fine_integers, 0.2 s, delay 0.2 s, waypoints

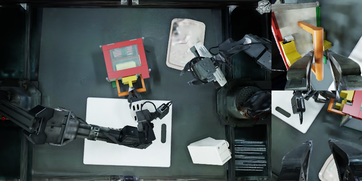R 84 -197 175, -36 57 -74, 85 53 0, 29. L 49 -10 46, 82 17 -54, -53 -10 -84, 20. Camera -4 -6 856, 7 -2 -100, 0 -100 2
8431,-19694,17468,-11953,-21456,-4621,2944,4939,-979,4597,-17393,14236,-7750,1978

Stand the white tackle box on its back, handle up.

8492,-19624,17487,-12077,-21479,-4634,3004,6845,-522,9458,-18346,15082,-6941,1957
